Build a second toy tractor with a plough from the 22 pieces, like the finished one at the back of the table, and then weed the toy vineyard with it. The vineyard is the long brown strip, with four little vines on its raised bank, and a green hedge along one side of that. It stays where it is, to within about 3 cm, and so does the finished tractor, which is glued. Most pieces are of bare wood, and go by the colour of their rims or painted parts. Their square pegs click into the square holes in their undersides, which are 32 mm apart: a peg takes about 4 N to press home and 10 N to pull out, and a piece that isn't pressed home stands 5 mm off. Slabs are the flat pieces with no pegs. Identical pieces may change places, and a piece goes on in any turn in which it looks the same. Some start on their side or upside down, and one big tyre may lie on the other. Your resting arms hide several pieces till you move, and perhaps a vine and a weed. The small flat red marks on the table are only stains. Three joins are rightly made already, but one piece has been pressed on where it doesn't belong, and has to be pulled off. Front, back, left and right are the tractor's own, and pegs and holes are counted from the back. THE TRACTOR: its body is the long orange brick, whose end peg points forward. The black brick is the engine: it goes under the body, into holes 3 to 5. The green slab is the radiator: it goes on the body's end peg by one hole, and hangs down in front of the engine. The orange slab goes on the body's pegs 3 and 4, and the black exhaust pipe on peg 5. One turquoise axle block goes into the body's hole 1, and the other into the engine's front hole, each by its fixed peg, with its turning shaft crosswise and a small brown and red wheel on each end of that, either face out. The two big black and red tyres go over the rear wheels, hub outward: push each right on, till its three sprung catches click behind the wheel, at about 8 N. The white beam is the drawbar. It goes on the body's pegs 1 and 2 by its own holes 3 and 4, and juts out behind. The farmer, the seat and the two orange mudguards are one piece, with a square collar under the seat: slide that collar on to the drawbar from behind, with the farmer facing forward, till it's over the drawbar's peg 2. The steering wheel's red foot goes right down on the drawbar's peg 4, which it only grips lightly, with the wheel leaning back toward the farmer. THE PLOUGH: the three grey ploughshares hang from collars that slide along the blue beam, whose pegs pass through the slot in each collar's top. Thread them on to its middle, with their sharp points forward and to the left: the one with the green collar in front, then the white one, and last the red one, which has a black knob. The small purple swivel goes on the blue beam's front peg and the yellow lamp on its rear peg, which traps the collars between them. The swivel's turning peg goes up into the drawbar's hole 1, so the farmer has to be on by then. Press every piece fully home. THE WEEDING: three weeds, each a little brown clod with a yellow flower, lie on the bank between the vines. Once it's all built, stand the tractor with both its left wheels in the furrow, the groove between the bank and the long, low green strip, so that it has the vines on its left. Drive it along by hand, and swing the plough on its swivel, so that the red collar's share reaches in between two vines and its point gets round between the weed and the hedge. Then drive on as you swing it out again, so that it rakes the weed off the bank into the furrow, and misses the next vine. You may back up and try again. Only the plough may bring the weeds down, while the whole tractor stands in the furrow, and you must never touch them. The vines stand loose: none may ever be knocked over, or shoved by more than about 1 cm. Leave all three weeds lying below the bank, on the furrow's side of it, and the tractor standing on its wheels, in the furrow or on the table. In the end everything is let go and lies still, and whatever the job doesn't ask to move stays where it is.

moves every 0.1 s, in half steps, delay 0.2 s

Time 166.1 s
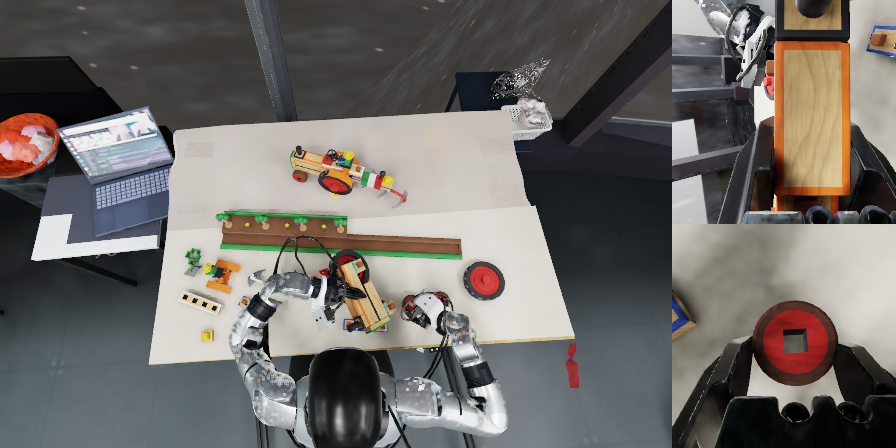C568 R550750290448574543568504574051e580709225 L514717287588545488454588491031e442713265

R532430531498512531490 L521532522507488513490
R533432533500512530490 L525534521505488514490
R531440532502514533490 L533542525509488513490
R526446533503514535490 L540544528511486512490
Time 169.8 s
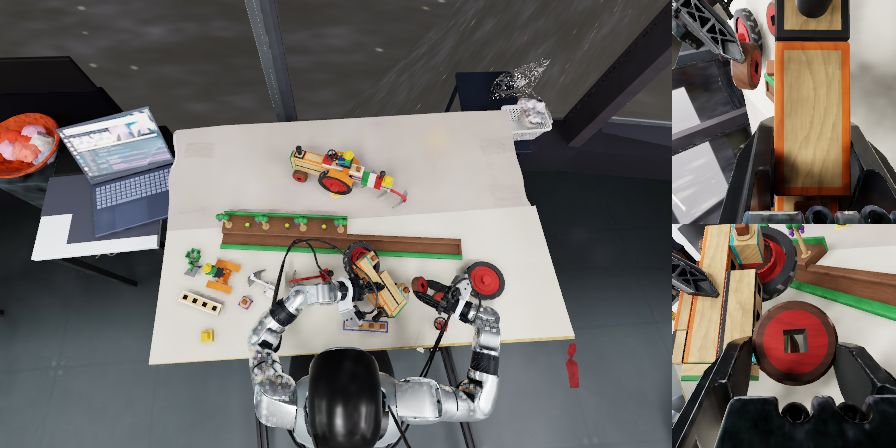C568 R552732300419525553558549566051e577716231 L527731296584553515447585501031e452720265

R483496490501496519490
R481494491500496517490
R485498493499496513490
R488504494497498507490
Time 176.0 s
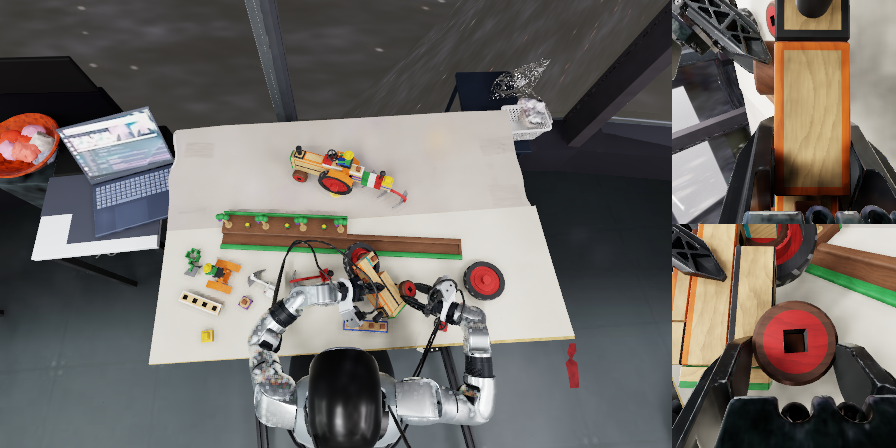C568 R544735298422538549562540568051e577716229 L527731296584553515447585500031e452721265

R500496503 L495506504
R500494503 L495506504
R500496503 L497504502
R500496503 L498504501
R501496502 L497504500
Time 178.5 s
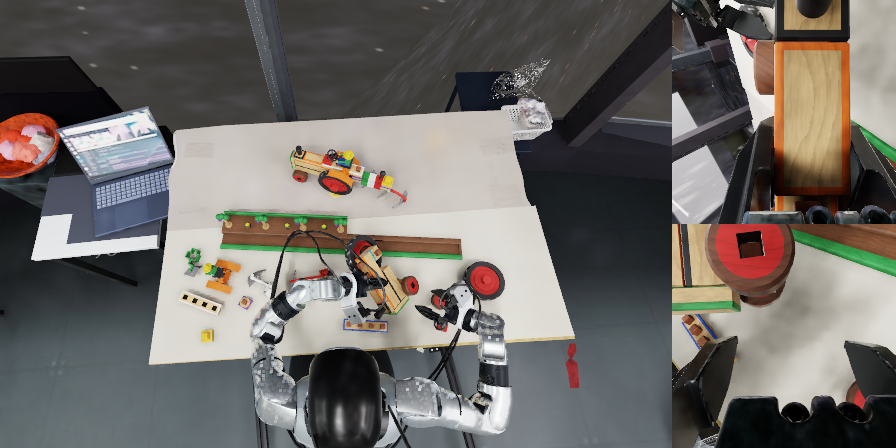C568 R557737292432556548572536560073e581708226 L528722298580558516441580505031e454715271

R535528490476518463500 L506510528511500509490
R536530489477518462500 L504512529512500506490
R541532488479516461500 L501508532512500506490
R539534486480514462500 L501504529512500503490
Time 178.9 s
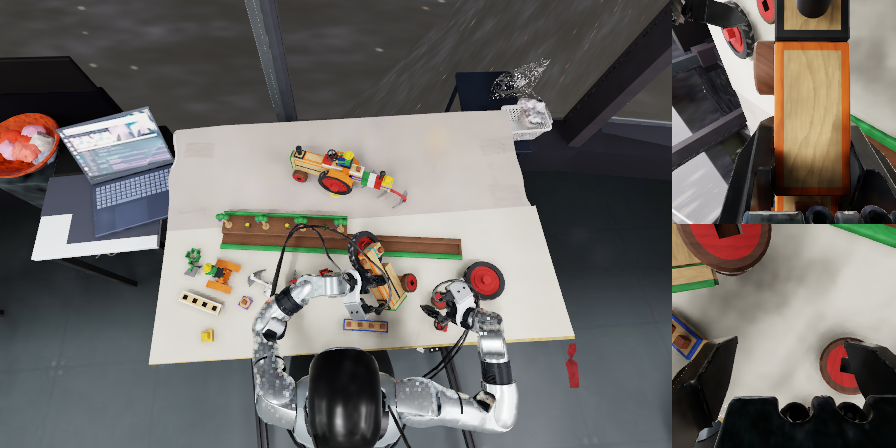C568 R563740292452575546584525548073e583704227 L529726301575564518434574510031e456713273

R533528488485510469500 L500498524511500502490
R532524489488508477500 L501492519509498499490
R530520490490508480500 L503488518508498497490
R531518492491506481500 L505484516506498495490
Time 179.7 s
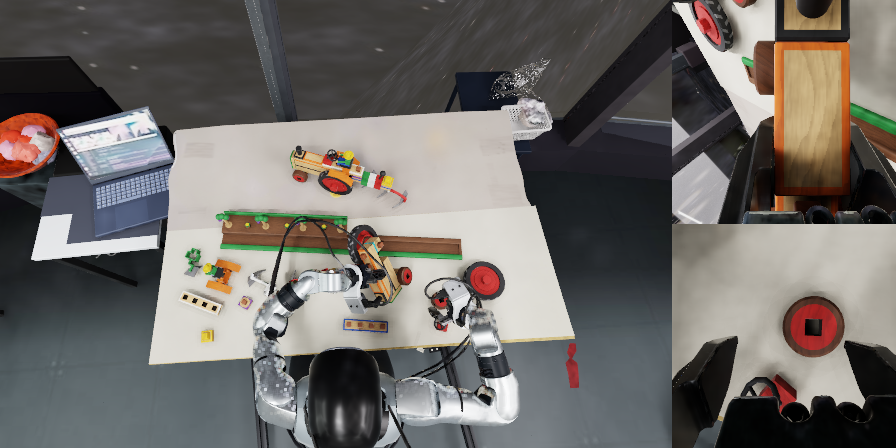C568 R570746290476589538592507539073e584702231 L528729306570568523429568516031e457711274

R517510493494504492500 L505484511505498494490
R513510493496504495500 L506482508503500493490
R511508495496504495500 L506482508503500493490
R511506495 L505484506501500494490
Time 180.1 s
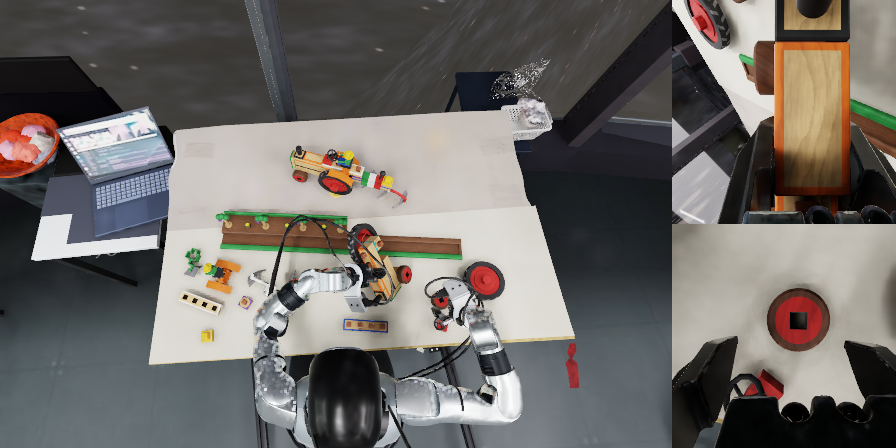C568 R573747290483591537593502537073e584700232 L528729307569568524428567517031e457711274

R510506493 L506482505503498493490
R509506496 L504486505
R509504496 L504488505
R508504497 L503492500
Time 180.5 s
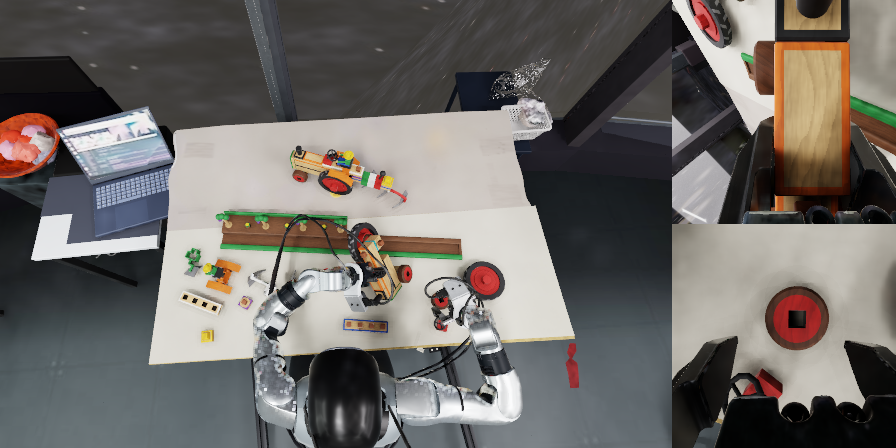C568 R573747290484592537593501537073e584700232 L528729307570567525429568518031e457710275

R504500499 L501496502
R504500499
hold
hold
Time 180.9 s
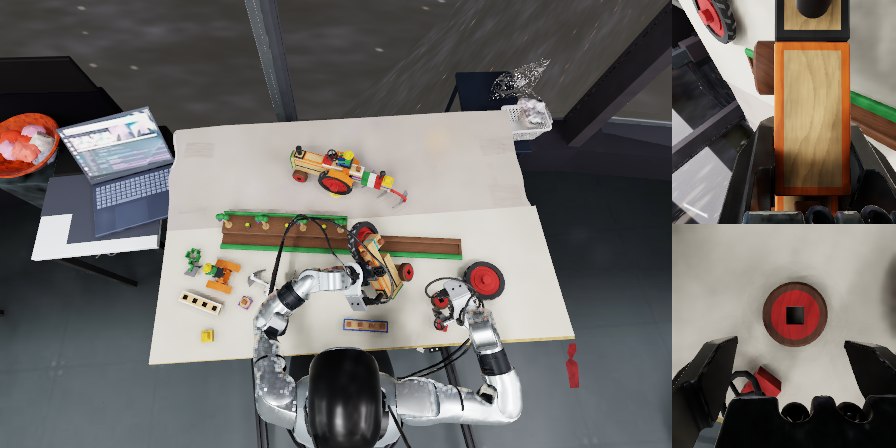C568 R574748289485592536593501536073e584700232 L528727308571566525430569518031e457710275

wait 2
R499508506511500505500
R497518510523500508500
R496522518522500506500
R493516525517498503500
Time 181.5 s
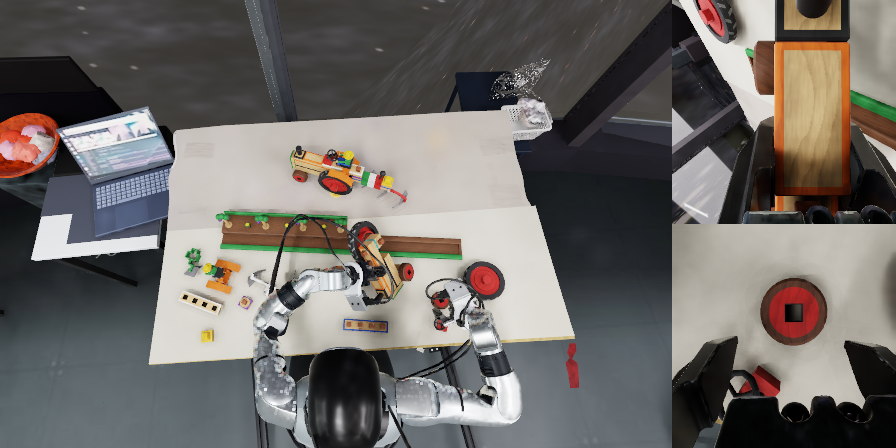C568 R574750289484591538594501535073e584701231 L529727308571566525430569518031e457710275

R492516520508498501500
R494518512
R494516509
R494514509
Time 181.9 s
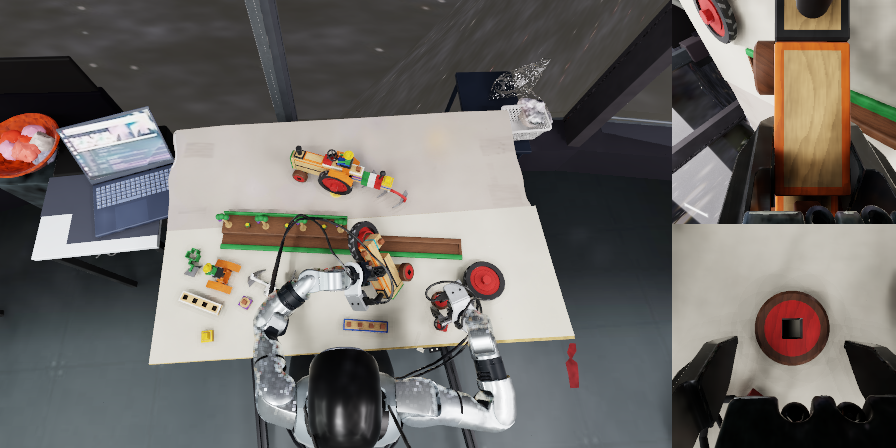C568 R574753292482587546594501535073e582705228 L529727308571566525430569518031e457710275

R493516507
R493516510
R493512507
R495506504501498502464
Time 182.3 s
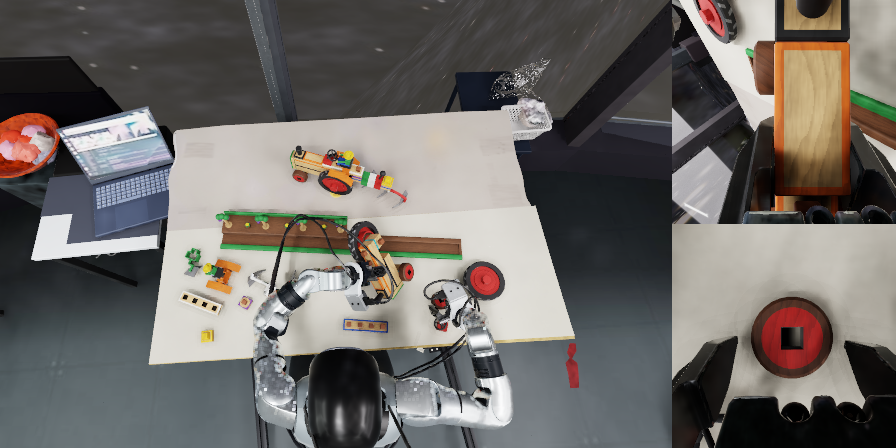C568 R573755293482587546594500535073e582706229 L529727308571566525430569518031e457710275

R497502502501498502464
R495500504501498502478
R496502501500500500487
R496502501500500500487
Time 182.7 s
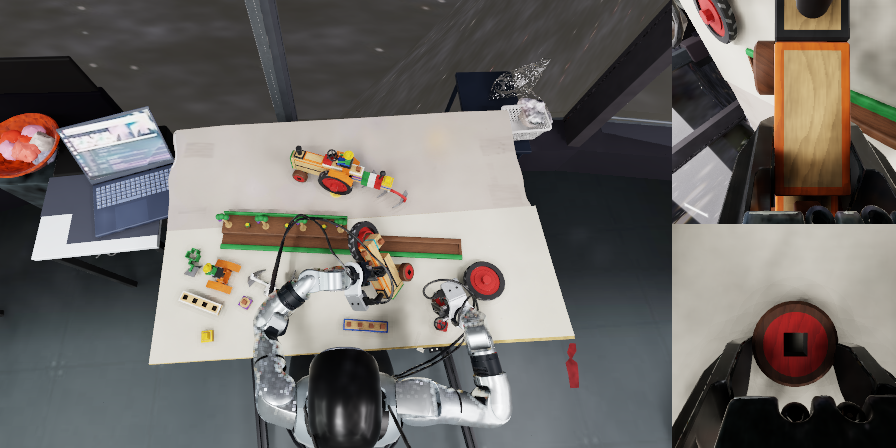C568 R573756294482587546594500535051e582707230 L529727308571566525430569518031e457710275

R494502499500500500487
R494502499
R494500499
R494502499
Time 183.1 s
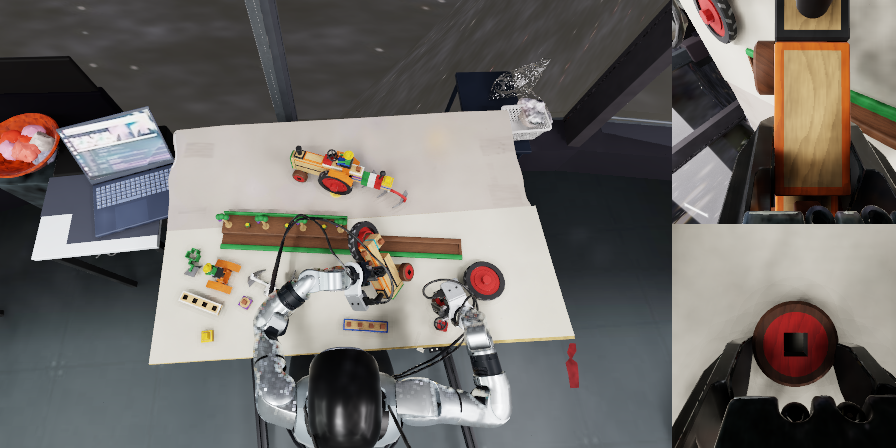C568 R573756294483587546594500535051e582707230 L529727308571566525430569518031e457710275

R494502499
R496502501
R494502499
R494502499
R496502498
R497488500 L500480500
R496476498 L500460500
R490450503501500509490 L491448509500500503490
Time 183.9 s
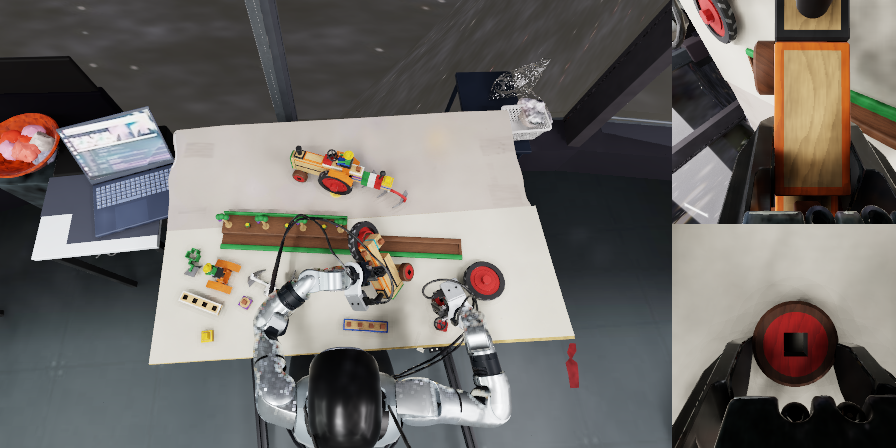C568 R573756294483587546594499535051e582707230 L529727308571566526430569518031e457710275

R484430509505500514490 L483450515500500507490
R469426518507496520490 L475474523500496510490
R455428530512490523490 L472498523498494511490
R450432534512488526490 L472510523499492513490
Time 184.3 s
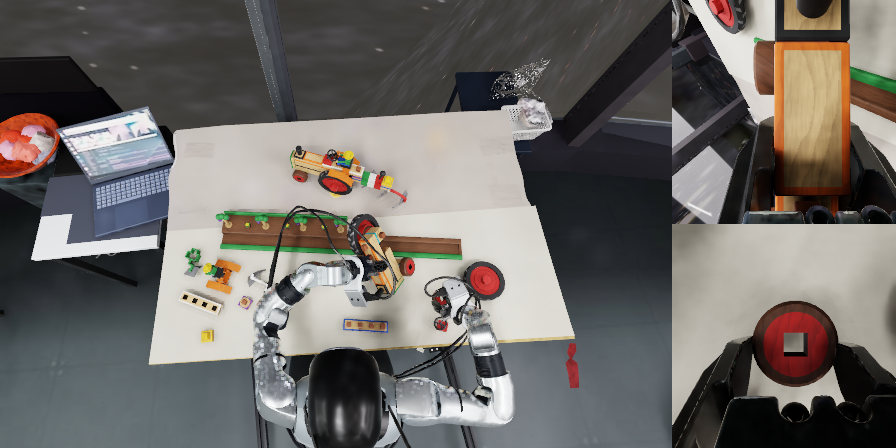C568 R571749294479586547594504535051e583705231 L528718310570567527428567519031e458705277

R447438533512486526490 L475514520499494513490
R447440533510486527490 L479520515500494510490
R450448529510486525490 L481524514500494510490
R450450529509486526490 L482526513501494509490
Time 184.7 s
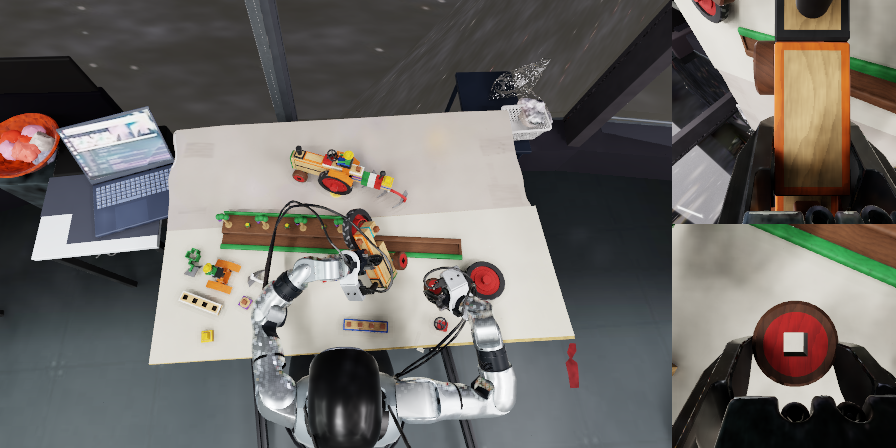C568 R562737301463577551589514543051e583703236 L524719313565571529424563517031e457702278

R448448530510486527490 L484532509499494508490
R453452527510486525490 L486530508497496507490
R452452525510486525490 L491530504499496506490
R450446529513484528490 L494532502
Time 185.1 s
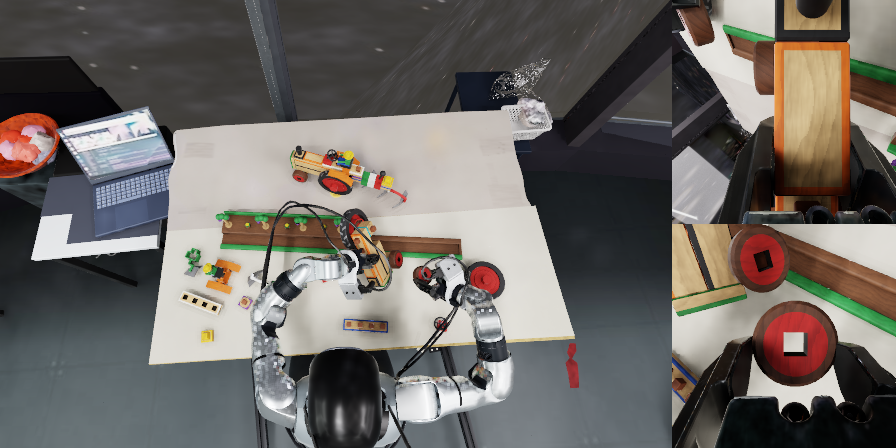C568 R553728307448567553582524552051e582703242 L522722315561573531421560515031e457703278

R457452526512486526490 L494528499
R460454527513488528490 L505522494499502498490
R460454529516488528490 L510518490499504496490
R464458526515488524490 L507518490
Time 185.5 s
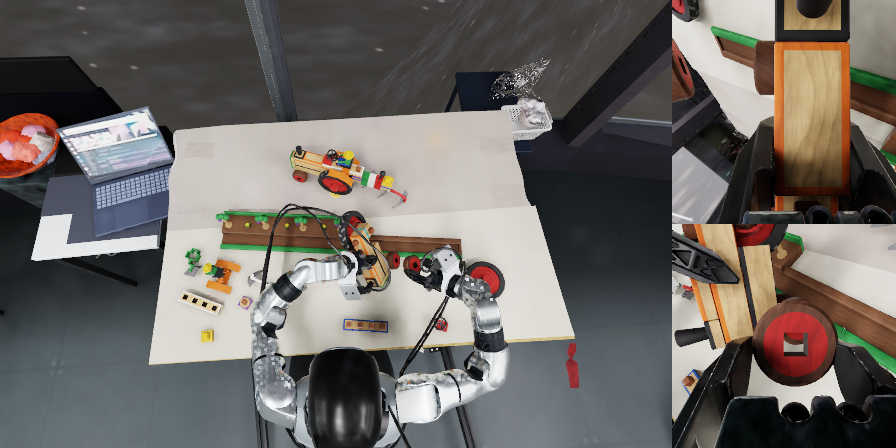C568 R545719311434555552574531560051e581704247 L522726315560573531421559514031e457705277

R471470521514488522490 L514508485499506491490
R474478519514490522490 L523500481499508486490
R477482519515492521490 L526496478498508484490
R485484516513494515490 L518496484500506490490
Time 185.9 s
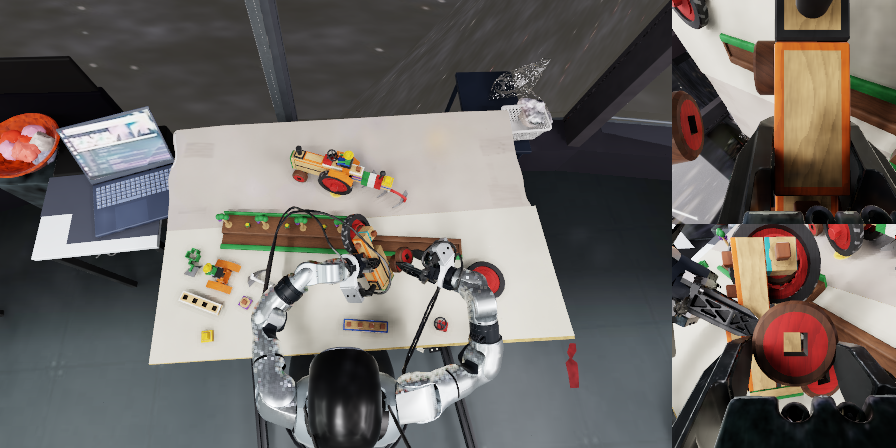C568 R539714315423540551564537568051e579706251 L524727313565571529424563516031e457706276

R487490512510496507490 L509496491501502494490
R486496508505496504490 L502500496
R486502505 L502500496500500497490
R486502505
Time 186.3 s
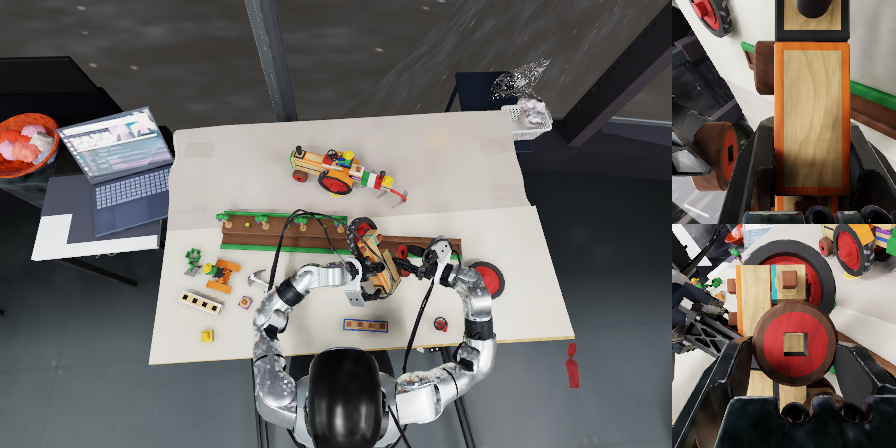C568 R536713318419531550559538571051e577709252 L528726310570566527429568519031e457708276

R486502505504498502490 L503502498498500497490
R486502505 L502502499
R491496504
R494494502 L497504500
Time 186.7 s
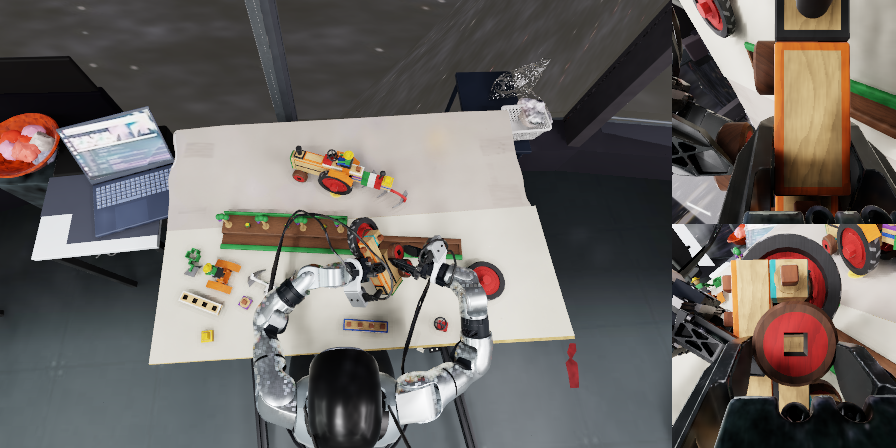C568 R534715318419530550558539572051e576710252 L528726310571565526430569519031e457708276

R496492501 L497504500
R496490501
R496490501
R496490501
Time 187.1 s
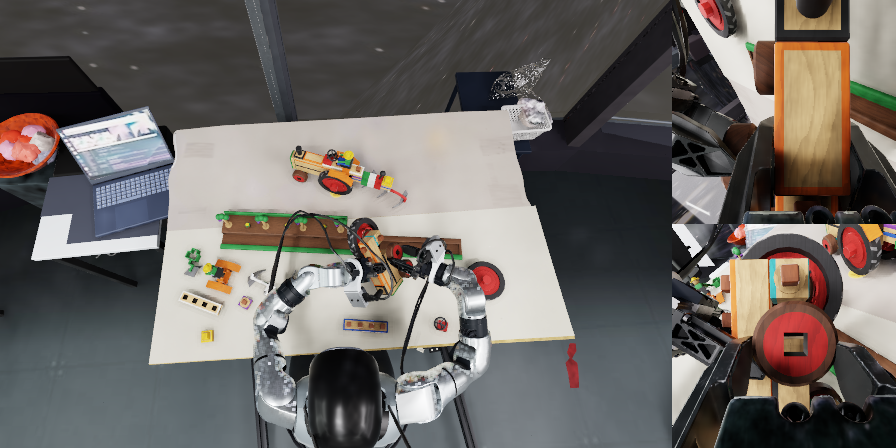C568 R534716318419530550558539572051e576711253 L528726310571565526430569518031e457709276

R496490501
R497494502
R498496501
hold
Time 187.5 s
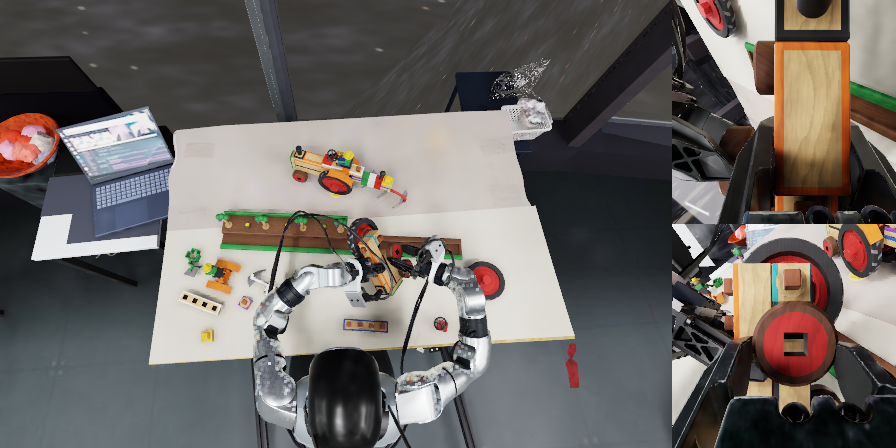C568 R533715319418530550558538572051e576710253 L528726310571565526430569518031e457709275

hold
hold
R496492508504498512490
R491482519505494524490
R490476527507492530490
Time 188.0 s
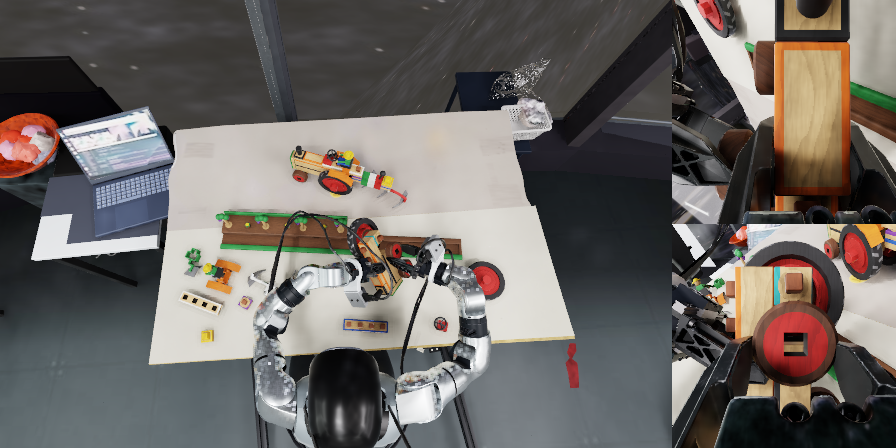C568 R533714319418528549557538573051e575711253 L528726310571565526430569518031e457709275

R492480530506492528490
R493482527504494526490
R493482527503494528490
R494492519503496518490
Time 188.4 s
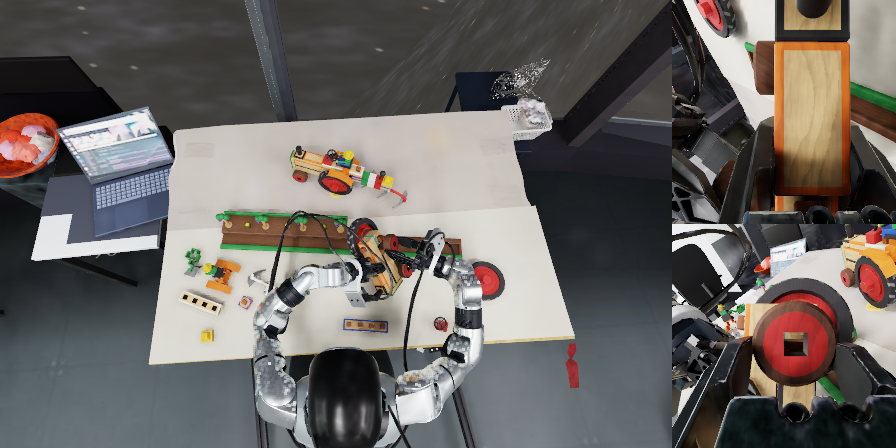C568 R531709323412511546546544577051e572712257 L528726310571565526430569518031e457709275

R495504511500498507490
R497510502
R494506502
R496504501
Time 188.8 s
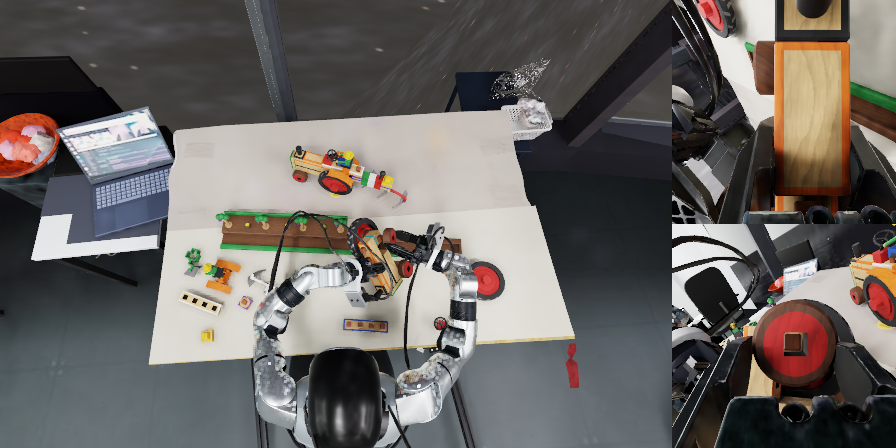C568 R530708326410501544539548579051e570712261 L528726310571565526430569518031e457709275

R496502501
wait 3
R493504500
R488508501500500497490
R488508501
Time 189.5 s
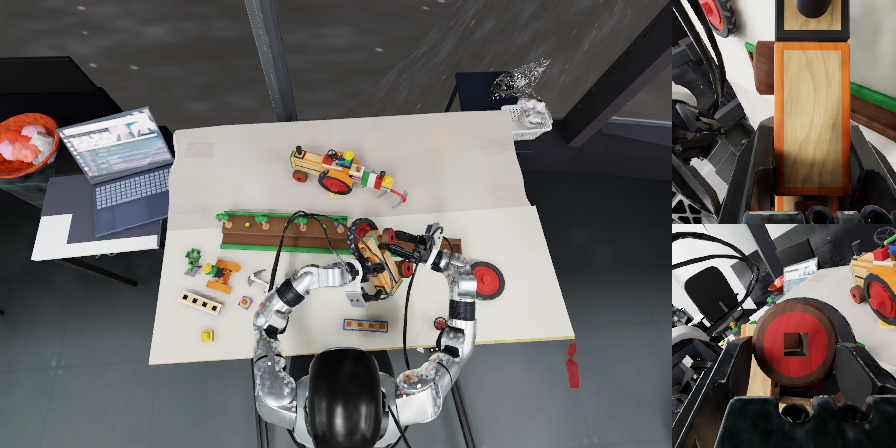C568 R529709326410501544539548579051e569713261 L528726310571565526430569518031e457709275

R491508501
R493504500
R492500499
R492496499
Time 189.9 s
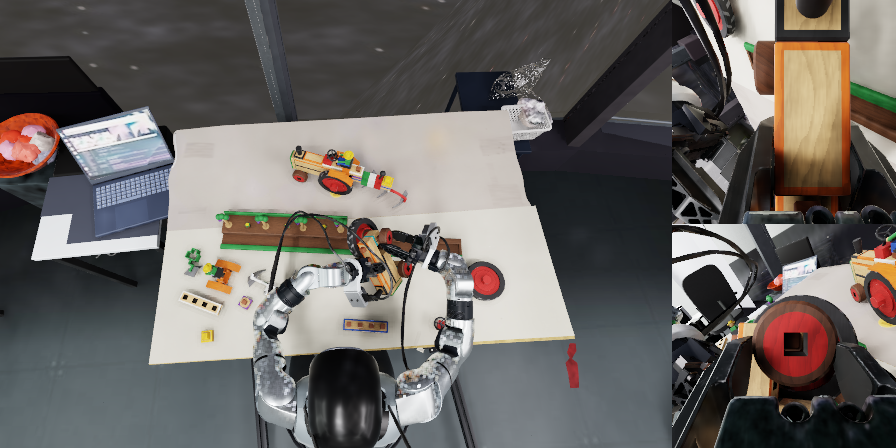C568 R528710327410502544540547579051e569713261 L528727310571566526430569518031e457709275

R490492497 L503498498
R490492497499498496490 L503498498
R492492496500500493490 L503498498
R493494497500502483490
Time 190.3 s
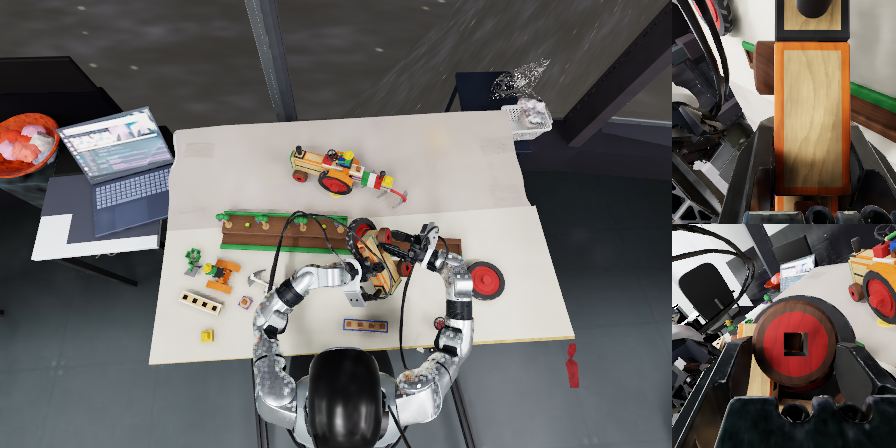C568 R527710327411504545541547578051e569713261 L527727310570566527429569517031e457709275

R493498497498504474490
R493498497499504468490
R493500497499506468490
R496502498500504476490
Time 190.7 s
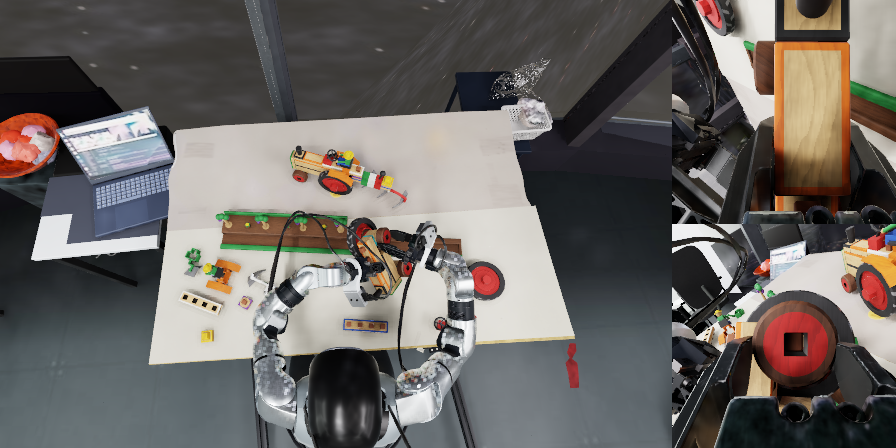C568 R526710327413515547548542577051e570711261 L528726310571565527430569518031e457709275

R498504497499502481490
R499504498500500490490
hold
hold
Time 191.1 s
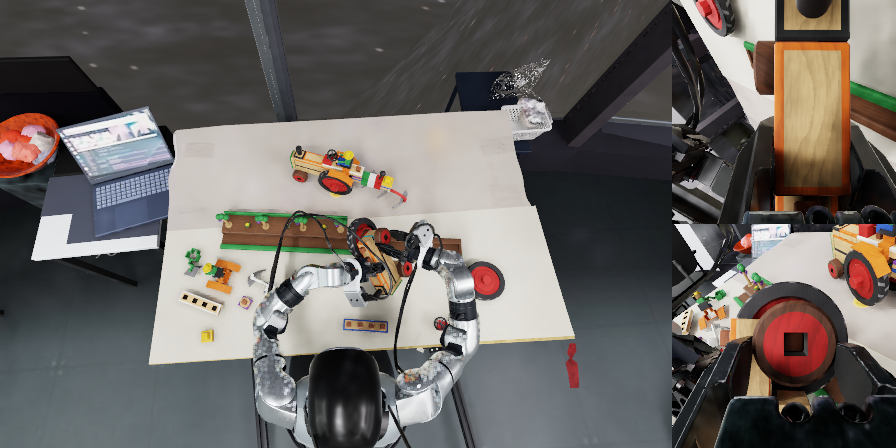C568 R526710327417527549556535575051e571709262 L528726310571566526430569518031e457709275

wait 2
R496504501
R491510501498500501490 L501498502502502499490
R490514500496500501490 L509490496502504496490
R489518495493498500490 L517482490504508492490
R490520493492498499490 L524474485505512489490
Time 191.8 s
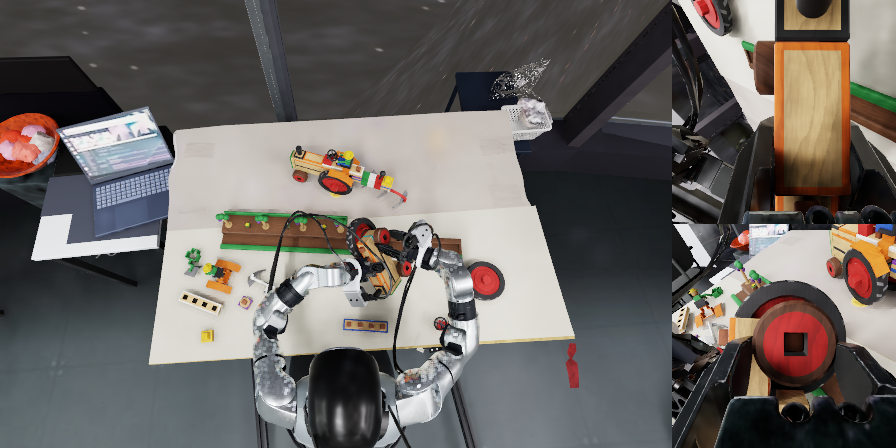C568 R525710327417528549556534575051e571709262 L527727310570566527429568517031e457709275

R490522490490496500490 L529468482506514488490
R490524490490496500490 L529466479506514488490
R490524490490496500490 L532462479507514485490
R490522490490496500490 L532462479507514485490
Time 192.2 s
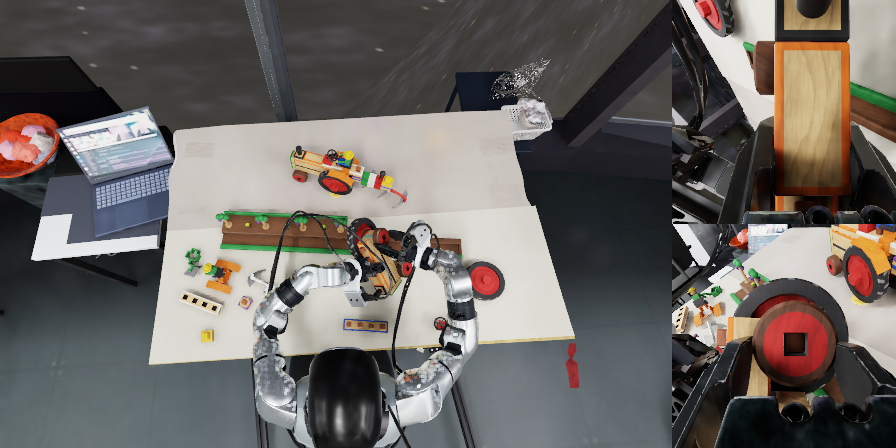C568 R525711327418529549557534575051e570709263 L528727310571566526430569518031e457709275

R490524490488496501490 L530464480507514485490
R490524490488496501490 L530464480505514486490
R490522490490496500490 L530464480506514488490
R493516493493498500490 L521474485506510491490
R494512495496498501490 L516480488504508492490
R495508496 L513484493504506495490
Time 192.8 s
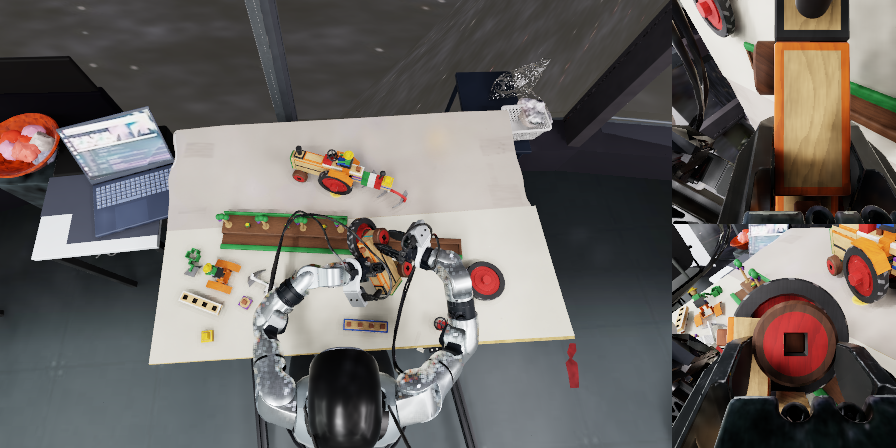C568 R525711327418528549556534575051e570709263 L528727310571565526430569518031e457709275

R495508496496500501490 L509488496502504496490
R495508496 L509490496
R496504498498500501490 L505492496502502499490
R499502498 L502496499502500499490
R499498498 L498500501501500502490
R500496500501500502490 L495504504500498503490
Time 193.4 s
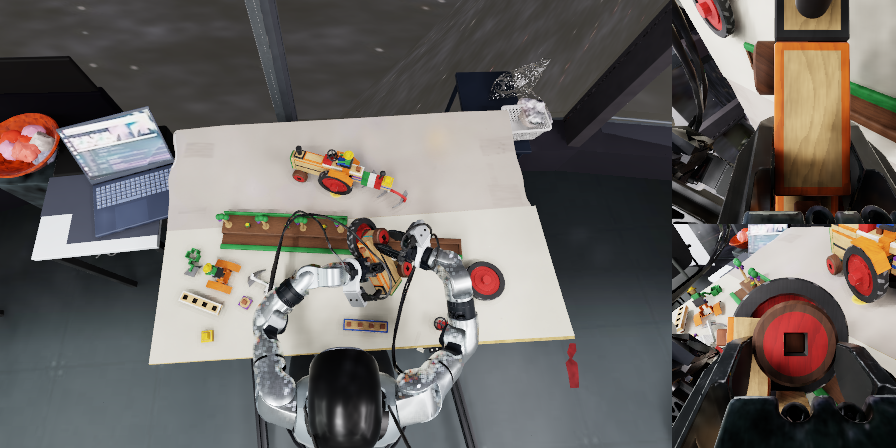C568 R525711327418529549557534575051e570709263 L528727310571565526430569518031e457709275

L495504504
R500496500 L498502504
R500496500 L498502504
L497504502
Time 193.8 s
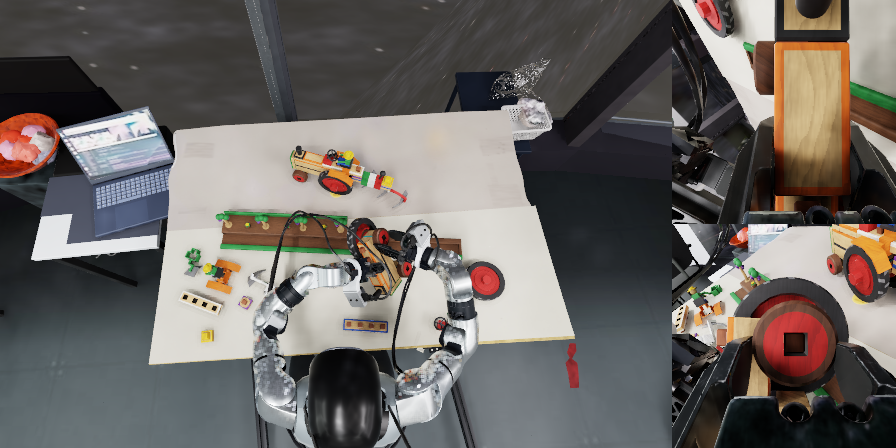C568 R525711327418529549557534575051e570709263 L528727310571566526430569518031e457709275

L497504502
L497504502
L498504501
L498504501
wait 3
R497500500501498502519 L500500500
R497502500501498502519 L503498498499502498490
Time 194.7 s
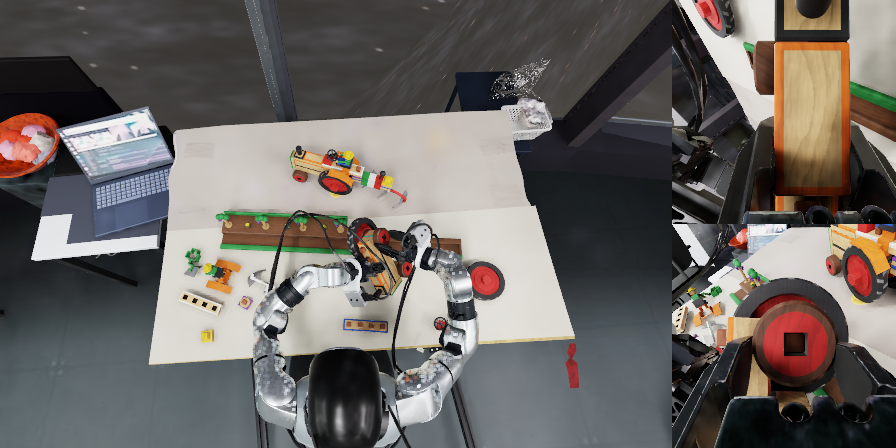C568 R525711327418529549557534575051e570709263 L528727310571566526430569518031e457709275

R500502500500500500513 L503496498
R504508502 L503492498
R520504493 L503472498
R535498484 L504454499
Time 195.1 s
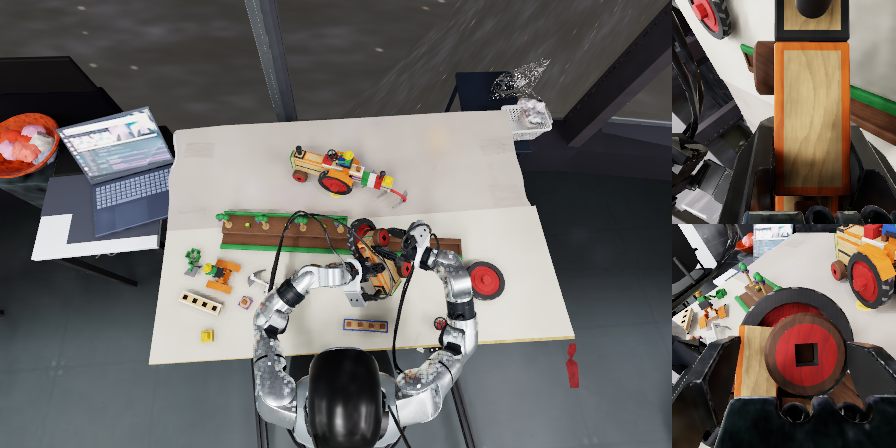C568 R524710327416526548555534577069e571709262 L528728310570567526429568517031e458708276

R546496479 L504444499
R549496479496506498500 L502446499
R554504483493510497478 L502462496501500494490
R558508488492514496478 L504472495500500493490
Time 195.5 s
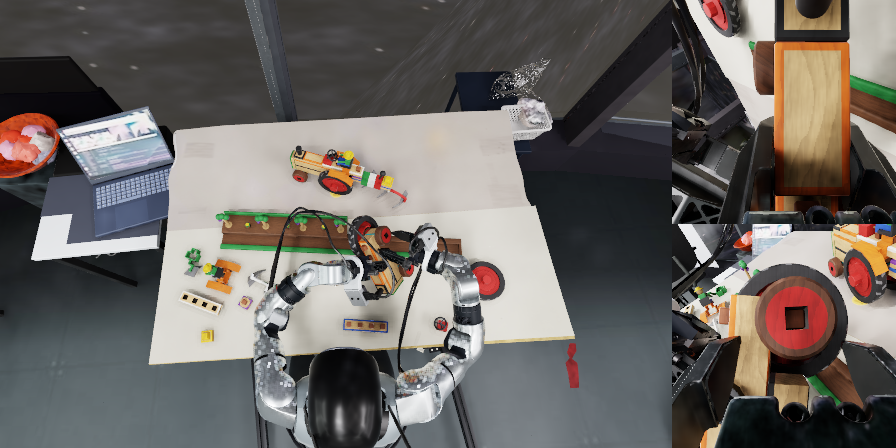C568 R529709324417527549555534576069e573708259 L528722310570567525429568518031e458706277

R569516487490520493488 L505480494500502490490
R580520484490526490500 L507484490498502487490
R569516487490524490500 L507488490498502487490
R572516490492526489500 L508492484494504485490
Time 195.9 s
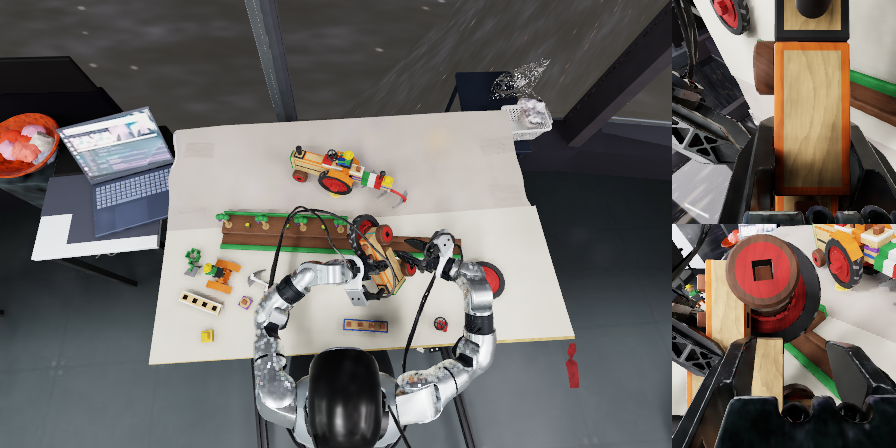C568 R539710321422531554562535570047e577707254 L529719309572565524431570518031e458705277

R579522490489530485500 L512494479493504483490
R569522492489526485500 L510496480494504485490
R568522495488528484500 L512498476491504481490
R578530495487534482500 L514502472488506477490
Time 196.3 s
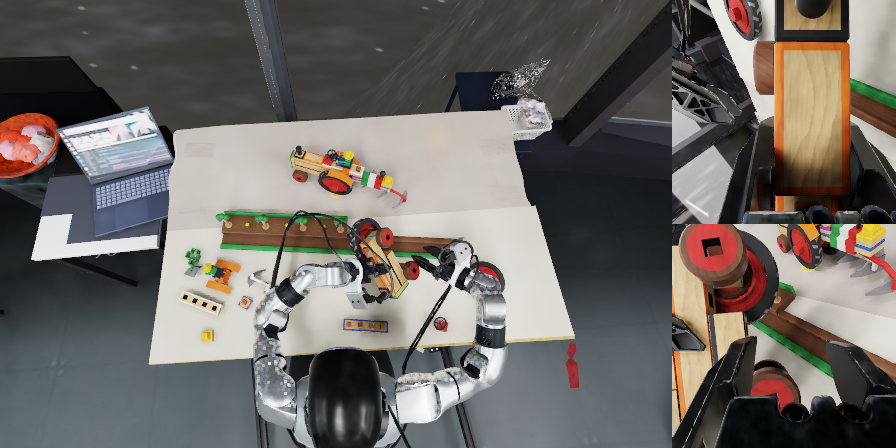C568 R551714319432539563574534558047e580706247 L530719306576561521436575516031e457708276

R564528496488528487500 L511502477491506481490
R565530497488528484500 L511502475490506480490
R576538496486534481500 L511504467488506477490
R565534495488528484500 L508504474491504481490
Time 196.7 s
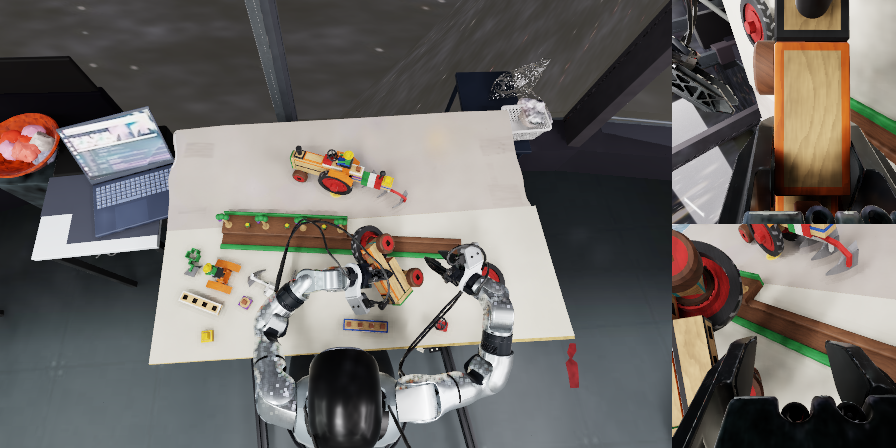C568 R561717318445546569583532545047e581705244 L532721303582555516443581511031e457712273

R567536493488530484500 L508502474490504480490
R575544490485534483500 L508502470490504475490
R563538491488528487500 L506504474490504480490
R565538487487530485500 L504502472492504479490
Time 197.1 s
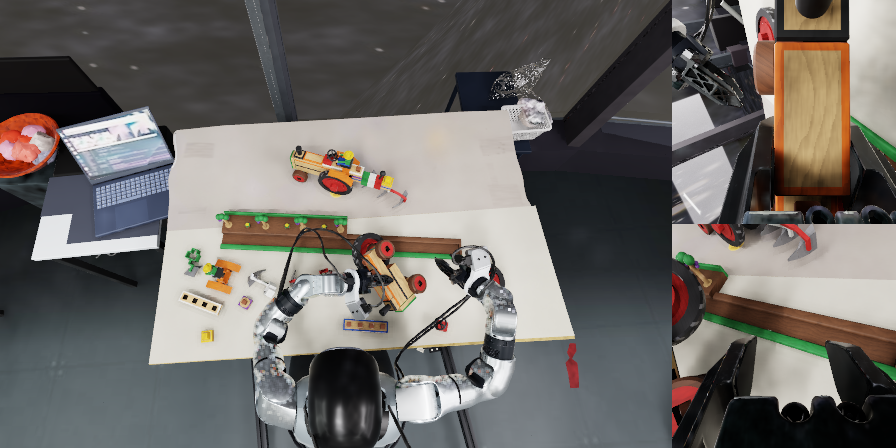C568 R570722317460554574591527530047e582705242 L532724299587548511451587505031e456716270

R577546484485534483500 L505502469490504475490
R565542485487530485500 L503504473490504480490
R568542481487530485500 L503498473492504479490
R574548473483532483500 L500496473490502473490
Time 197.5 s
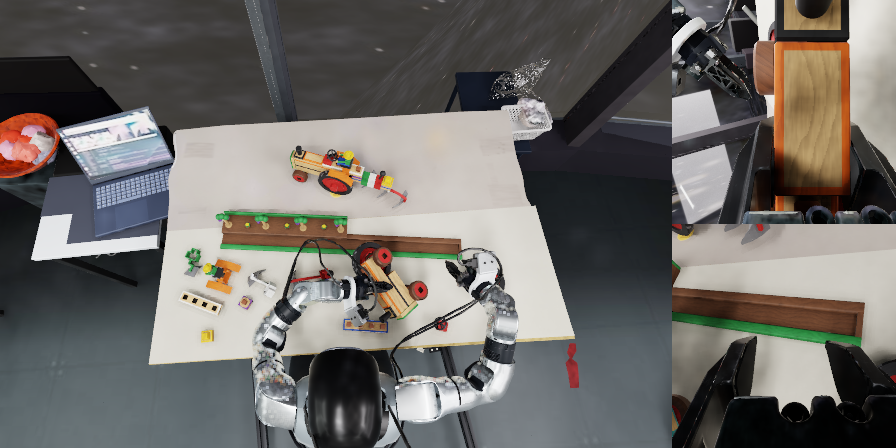C568 R579728316475560576597522515047e581707240 L533727295592539507461592498031e454721265

R569542472484528485500 L498500474491502477490
R570542467484528485500 L496496474494502477490
R572542463485530483500 L494494475494502477490
R571542461485530483500 L493496473494504477490
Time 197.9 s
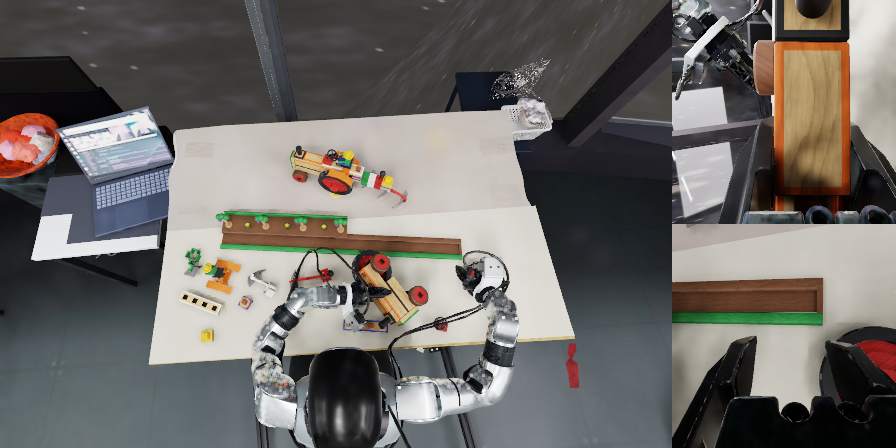C568 R588734313490566574599516500047e581708238 L532728291596529506472595491031e453725261

R550528474489520488500 L498492480497504482490
R544522473490516490500 L498492484497504485490
R543522471489516488500 L496496488496502488490
R545520470489516488500 L495494486496502488490
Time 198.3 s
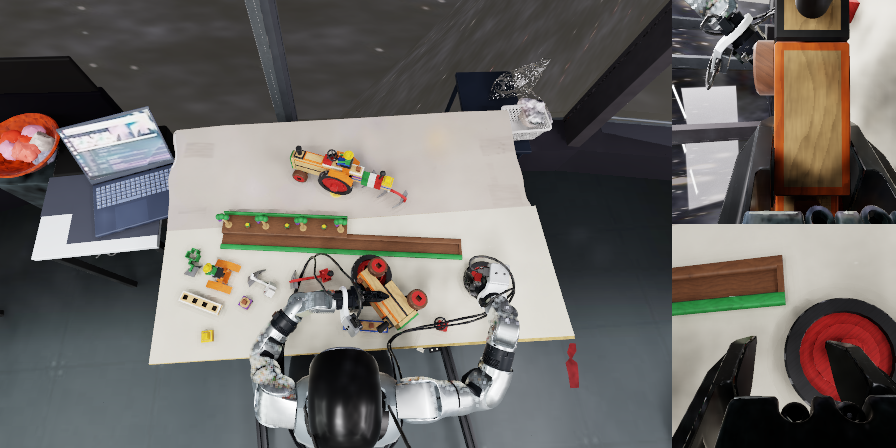C568 R596739309502570571599510487047e580710236 L531729289598520505480597488031e452727258

R540518473490514490500 L495494486499502488490
R536518474491512491500 L497494485499502488490
R534516475491512491500 L497494485497504490490
R532514476491510491500 L498494487499504491490
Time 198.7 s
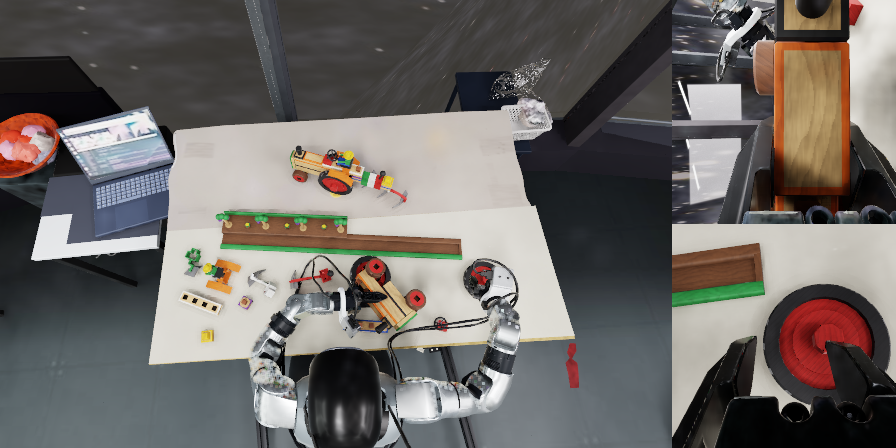C568 R600741306509572569598506482047e580710235 L530729288599516505485598486031e451727256

R532516476491510491500 L498494487499504491490
R531516475491510491500 L498492487497502490490
R528512480493510493500 L499494488497502492490
R521510482493508493500 L500494490498502494490
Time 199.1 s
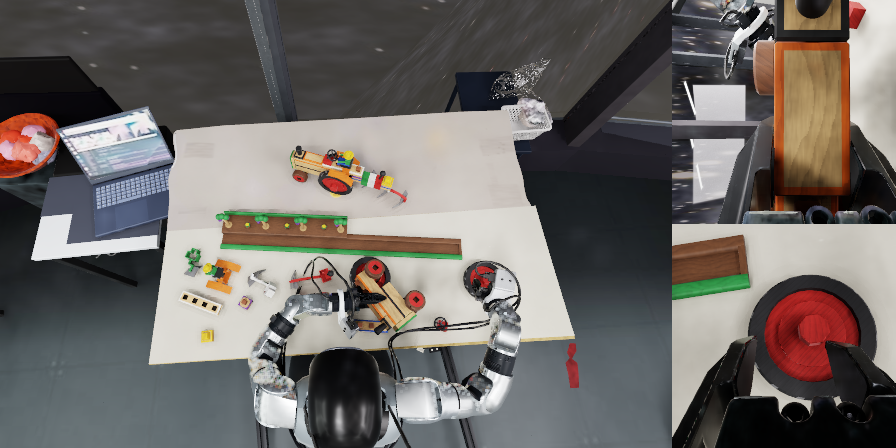C568 R602742305512572568598504478047e580710234 L530729288599514505487598486031e451728256

R518510484494506495500 L500492490500504493490
R517508485494504495500 L500492490500504493490
R517508485494504495500 L500496490
R517508485494504495500 L501498494
